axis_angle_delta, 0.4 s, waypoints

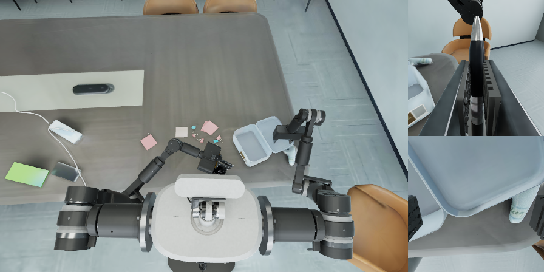R 489 -422 150, 2 0 -100, 0 -100 0, 80. L 314 -114 209, -30 -93 -21, -95 31 0, 9. Camera -109 20 1345, 46 -1 -89, 2 -100 2

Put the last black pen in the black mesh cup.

right position: 0.0 0.0 0.0
left position: 0.4 1.1 -2.5; rotation: 0.68 -0.71 -0.18 0.8; gripper: 0.0
